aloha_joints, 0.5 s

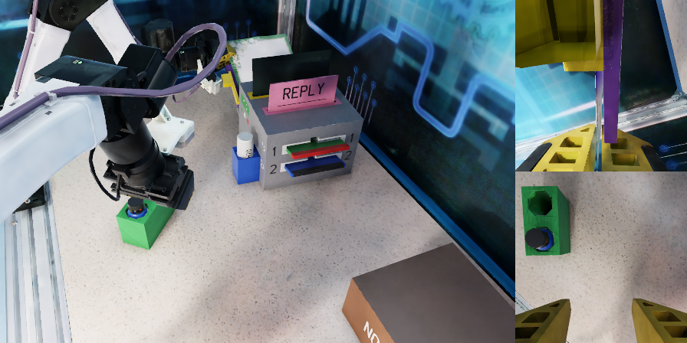R joints 48 87 83 -67 1 0, 226 -56 198, 23 25 -94, 74 -67 1, 43. L joints 23 124 56 69 28 112, 528 437 137, 99 -10 2, 6 39 -92, 1. Camera 160 -514 658, 32 67 -67, 91 -41 3
[0.393, 2.159, 0.981, 1.205, 0.489, 1.958, 0.02, 0.833, 1.514, 1.457, -1.164, 0.011, 0.008, 0.46]

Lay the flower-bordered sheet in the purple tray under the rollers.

[0.395, 2.160, 0.984, 1.193, 0.496, 1.956, 0.00, 0.833, 1.514, 1.457, -1.164, 0.011, 0.008, 0.47]
